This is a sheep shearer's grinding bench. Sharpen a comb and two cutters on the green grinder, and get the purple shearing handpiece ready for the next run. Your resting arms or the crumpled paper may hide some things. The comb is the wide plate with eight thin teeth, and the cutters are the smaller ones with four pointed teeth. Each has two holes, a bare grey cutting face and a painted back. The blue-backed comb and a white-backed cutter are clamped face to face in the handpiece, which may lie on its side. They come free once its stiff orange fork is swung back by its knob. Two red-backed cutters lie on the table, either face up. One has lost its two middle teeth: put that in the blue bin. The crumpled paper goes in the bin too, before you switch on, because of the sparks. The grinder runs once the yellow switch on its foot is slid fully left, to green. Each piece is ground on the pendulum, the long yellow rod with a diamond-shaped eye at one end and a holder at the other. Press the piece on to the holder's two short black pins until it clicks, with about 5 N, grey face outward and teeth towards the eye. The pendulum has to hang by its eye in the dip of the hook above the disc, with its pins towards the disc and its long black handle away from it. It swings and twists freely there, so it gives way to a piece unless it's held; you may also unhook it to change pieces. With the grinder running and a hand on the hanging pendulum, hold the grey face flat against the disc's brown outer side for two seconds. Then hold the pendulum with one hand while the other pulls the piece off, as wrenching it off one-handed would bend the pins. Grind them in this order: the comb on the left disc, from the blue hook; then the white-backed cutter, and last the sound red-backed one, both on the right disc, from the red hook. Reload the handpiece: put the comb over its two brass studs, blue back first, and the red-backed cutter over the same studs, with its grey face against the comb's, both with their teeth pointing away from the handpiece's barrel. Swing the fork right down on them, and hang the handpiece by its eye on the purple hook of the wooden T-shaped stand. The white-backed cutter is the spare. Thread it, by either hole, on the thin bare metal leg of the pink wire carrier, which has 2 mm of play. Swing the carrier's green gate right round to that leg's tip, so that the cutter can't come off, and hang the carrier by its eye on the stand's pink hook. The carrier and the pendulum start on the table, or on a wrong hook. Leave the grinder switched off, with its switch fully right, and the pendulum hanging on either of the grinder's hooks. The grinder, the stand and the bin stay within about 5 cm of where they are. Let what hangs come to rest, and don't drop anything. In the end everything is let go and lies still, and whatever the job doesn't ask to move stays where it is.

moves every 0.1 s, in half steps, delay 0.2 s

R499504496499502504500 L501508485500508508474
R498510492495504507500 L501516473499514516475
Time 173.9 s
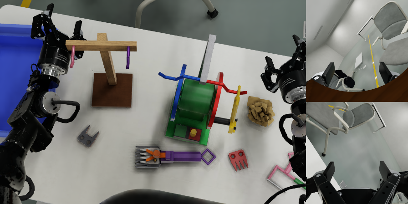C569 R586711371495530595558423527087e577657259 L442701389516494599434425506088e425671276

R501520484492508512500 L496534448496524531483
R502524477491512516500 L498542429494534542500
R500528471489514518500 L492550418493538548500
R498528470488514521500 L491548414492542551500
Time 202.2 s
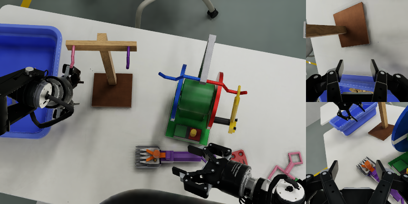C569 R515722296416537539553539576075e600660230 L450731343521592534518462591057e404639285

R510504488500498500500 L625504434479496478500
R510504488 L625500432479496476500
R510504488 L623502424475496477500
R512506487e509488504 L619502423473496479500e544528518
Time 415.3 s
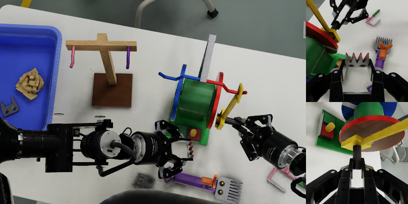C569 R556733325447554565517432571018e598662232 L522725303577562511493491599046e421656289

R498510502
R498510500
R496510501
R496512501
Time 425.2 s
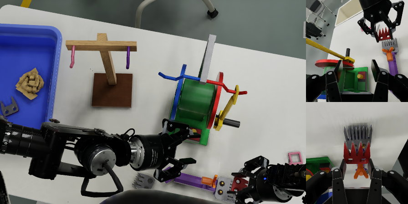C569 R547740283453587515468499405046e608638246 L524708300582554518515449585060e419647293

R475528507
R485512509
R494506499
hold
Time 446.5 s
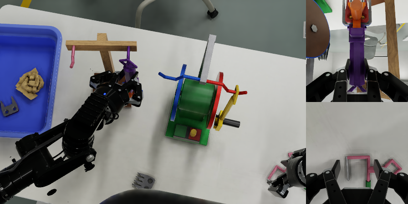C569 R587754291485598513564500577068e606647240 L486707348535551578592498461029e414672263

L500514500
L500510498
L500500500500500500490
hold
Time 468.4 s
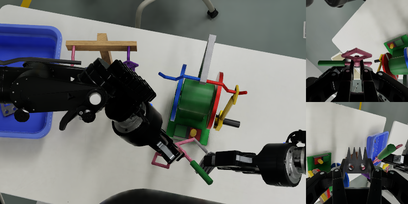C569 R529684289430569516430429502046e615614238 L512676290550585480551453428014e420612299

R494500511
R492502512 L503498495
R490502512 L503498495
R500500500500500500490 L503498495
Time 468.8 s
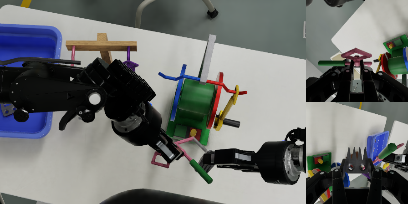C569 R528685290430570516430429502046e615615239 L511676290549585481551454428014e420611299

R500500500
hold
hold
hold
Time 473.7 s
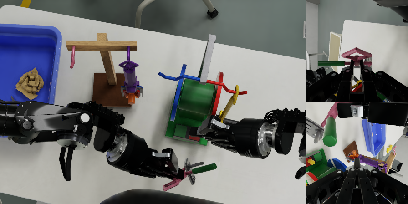C569 R520693308426562526442422524000e608624251 L513699283575562475566425511014e412632294

L506530491473470495490
L506528491473470497490
L509524494473470495490
L512520498473470495490
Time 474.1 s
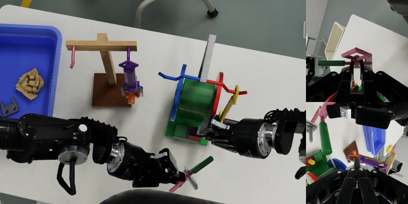C569 R520693308426562526442422524000e608625251 L515705282581555481558428539014e411639291

L516514507474468495490
L518506511476468493490
L519500514476470491490
L520496516476470491490
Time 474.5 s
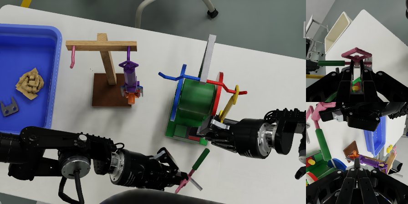C569 R520693308426562526442422524000e608625251 L517708283586550491544436563014e410646288

L518488521478468490490
L516484519480472490490
L510486510486482493490
L506486507491488494490
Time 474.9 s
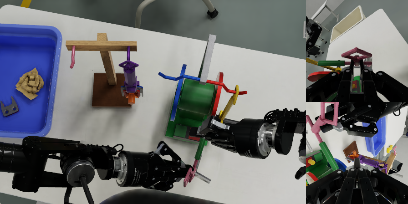C569 R520693308426562526442422524000e608625251 L520707287590544503523445580014e410651284

L506484507493490493490
L504484507493490495490
L501486506493490495490
L501486506495490495490
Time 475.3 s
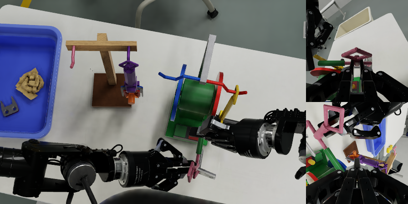C569 R520693308426562526442422524000e608625251 L521705289591540509513450586014e409653283

L502488508495490497490
L501488506495492497490
L501492504
hold
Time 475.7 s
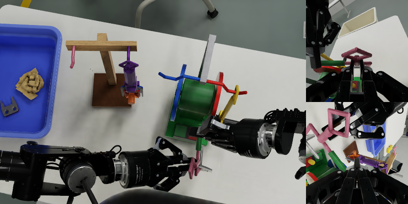C569 R520693308426562526442422524000e608625251 L521702290591538514506453588014e409653281

hold
hold
hold
hold
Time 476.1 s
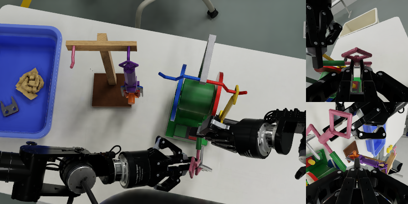C569 R520693308426562526442422524000e608625251 L521702290591538514505454589014e408653281

hold
R505510505
R510522510502500502500
R513528514
R513530512
R513530512
R512532510
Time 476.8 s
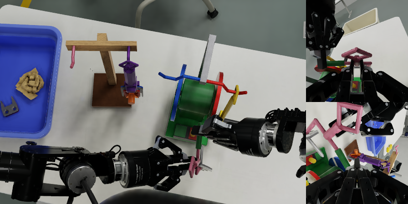C569 R522697310426561527443421523000e607627251 L521702290591538515505454589014e408653281

R510532508
R509534504
R506522499
R505520495
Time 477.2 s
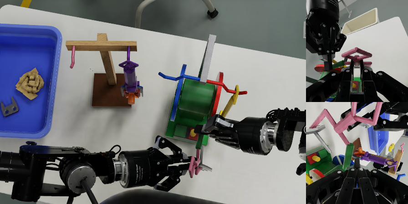C569 R524703312426561527443421523000e606630252 L521702290591538515505454589014e408653281

R503518493
R504522491
R503514495
R503510495
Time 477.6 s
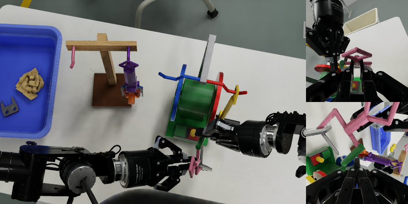C569 R525706311426561527443421523000e605632252 L521702290591538515505454589014e408653281

R500508492
R500510490
R500510488
R502512487
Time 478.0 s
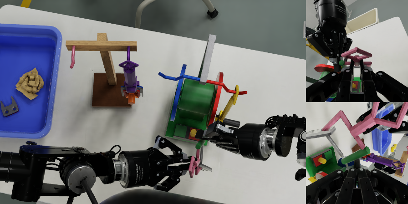C569 R526708310426562527443421523000e605633252 L521702290591538515505454589014e408653281

R502510487
R502508489
R502506491
R502506491
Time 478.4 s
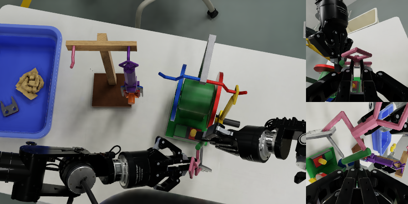C569 R525709310426561528444421523000e605634252 L521702290591538514505454589014e408653281

R502506491
R502506491
R502506491
R502506491
R504498509 L498500502
R506488527 L496500503498498500490
R506482527 L476504515492490502490
R504480522504500497500 L455512519487484505490
R504490501 L442516524485478507490
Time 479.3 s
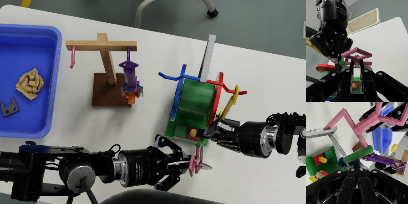C569 R526708312426562526443421524000e605633253 L521701291591537516503455589014e407653280

R504494489 L438514527485476505490
R504498489 L435512530483474506490
R505502495 L433512532483472506490
R504502499 L451510520487480505490
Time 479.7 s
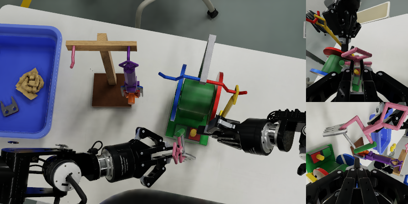C569 R526706312426562527442421522000e605632253 L510702298587541527489463592014e401649277

L451510518486478503490
L444506528484472503490
L455510517487480505490
L453508518488482502490
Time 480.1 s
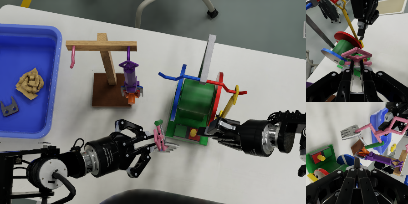C569 R527706312426562527442422523000e605632252 L500702305580545539472471591014e397645272

L442506526484474501490
L453508520488480502490
L455508517489480504490
L444506524484472503490
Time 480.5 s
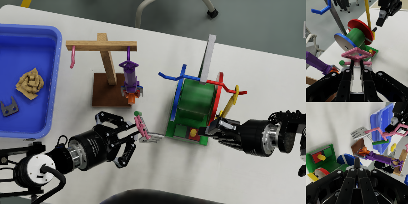C569 R527706312427562527442422523000e605632252 L490702311573549548457478587014e393640269

L455504517488480502490
L452506516488480502490
L441504522486474501490
L454504515490480502490
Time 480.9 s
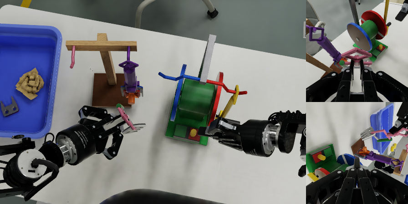C569 R527706312427562527442422523000e605632252 L480702316563554556443483580014e391636267

L454504515490480502490e491488484
L443504522486472501490
L451508512488478502490
L453504511488480502490
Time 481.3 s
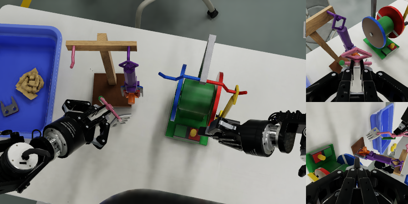C569 R527706312427562527442422523000e605632252 L470701322553557563429488570014e389632265

L443500520486472501490
L454498515492480502490
L462496514493482504490
L458496517490478502490
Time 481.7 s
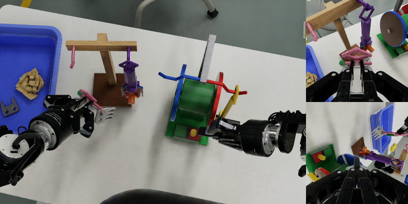C569 R527706312427562527442422523000e605632252 L460700326540562567418492557014e388629263

L465492517492482502490
L478496521494490501490
L489498525498494500490
L492500522
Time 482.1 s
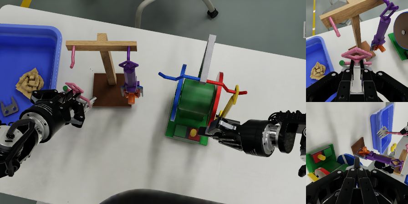C569 R527706312427562527442422523000e605632252 L452699330530566569411493545014e388626263

L497502515496498499490
L496502513
L500500510498498498490
L500504508e502514500
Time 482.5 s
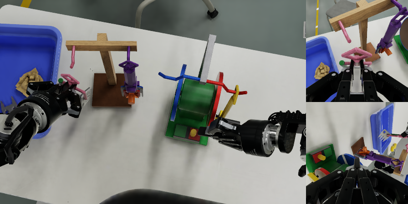C569 R527706312427562527442422523000e605632252 L450698335527567569410493542014e388626264

L500504508498498500490
L496510503
L500508502
L502506500
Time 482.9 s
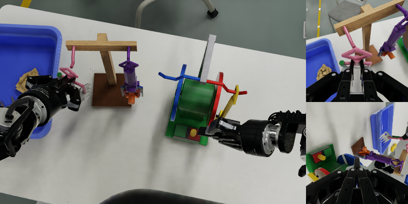C569 R527706312427562527442422523000e605632252 L449697338526567570409492541014e388628264

L505506497
L505506495
L503506495
L503506495
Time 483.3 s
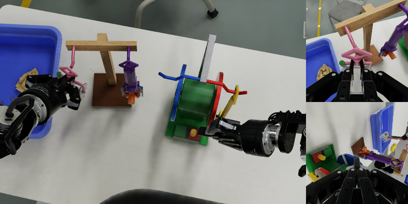C569 R527706312427562527442422523000e605632252 L449697338525567570409492540014e388628265

L503506495
L501504496
L501504496
hold
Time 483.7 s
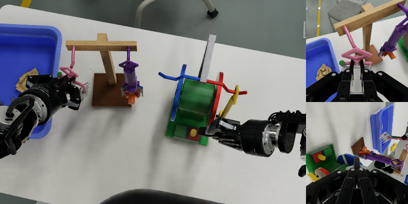C569 R527706312427562527442422523000e605632252 L449697338526567570409493541014e389628265

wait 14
L501500506
L500502512
L501502516
L504502518
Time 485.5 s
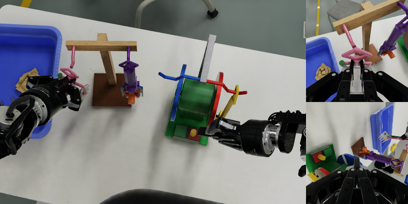C569 R527706312427562527442422523000e605632252 L450698338526568569409493541014e389629265

L504500518
L504500518
L503502516
L503506516
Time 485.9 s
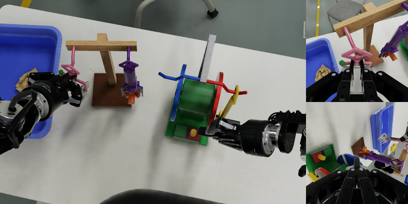C569 R527706312427562527442422523000e605632252 L450699341526568569409493541014e389630266

L503508514
L501506514
L501506516
L501506516
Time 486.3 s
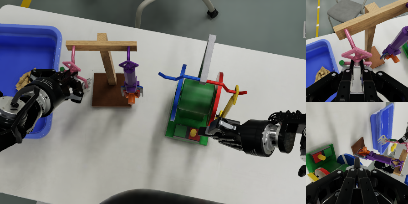C569 R527706312427562527442422523000e605632252 L450700343526568569409493541014e390632267

L502504512
L501506506
L501510504
L501514504
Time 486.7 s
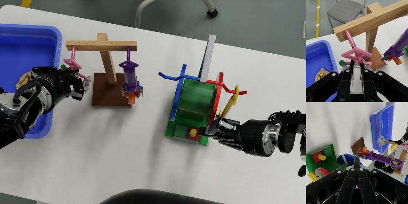C569 R527706312427562527442422523000e605632252 L450702345526568569409493541014e391634268

L503516504
L500516502
L500500500
L500500500500500500490
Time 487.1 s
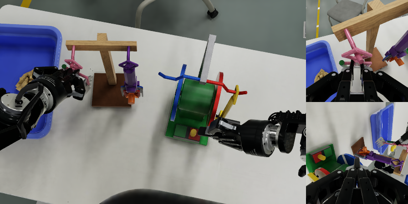C569 R527706312427562527442422523000e605632252 L450703347526567570409493541014e392635269

L498500500
L498500502
hold
hold
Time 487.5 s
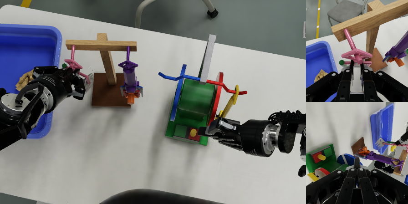C569 R527706312427562527442422523000e605632252 L450703347526567570409493541014e392636269

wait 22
R500500500502500500540 L500500500500500500514
R500500500502500500540 L500500500500500500514
R500498500500500500540 L500500500500500500512
R500498500500500500540
R500498500500500500528
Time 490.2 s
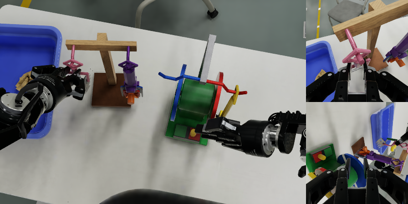C569 R527706312427562528442422522035e606632252 L450704347526567570409492540025e392636269

R500500502500500500515
hold
hold
hold
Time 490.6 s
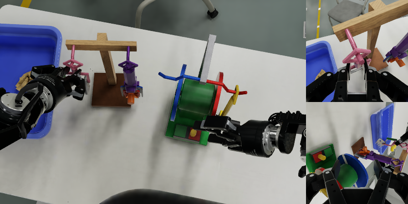C569 R527706312427562528442422522069e606632252 L450704347526567570409492540026e392636269

hold
R507492496 L495488487
R515486493 L491476475
R527478491 L483466465
